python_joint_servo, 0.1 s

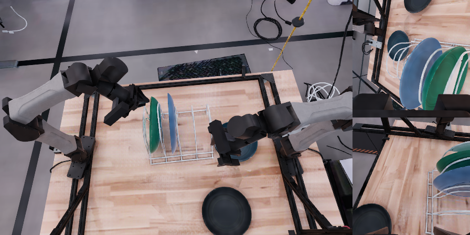R joints 1 74 79 -47 -1 0, -71 -134 258, -16 72 -67, 98 21 -1, 74. L joints 33 84 96 -67 22 94, 117 115 314, -15 -63 -76, -24 77 -59, 19. Camera -298 -56 1028, 43 7 -90, 0 -100 -8
right.servo_j([0.018, 1.288, 1.373, -0.825, -0.015, 0.000])
right.gripper.move(0.074)
left.servo_j([0.569, 1.468, 1.682, -1.175, 0.391, 1.648])
left.gripper.move(0.019)

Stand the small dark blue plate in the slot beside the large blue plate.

left.servo_j([0.579, 1.474, 1.673, -1.191, 0.385, 1.632])
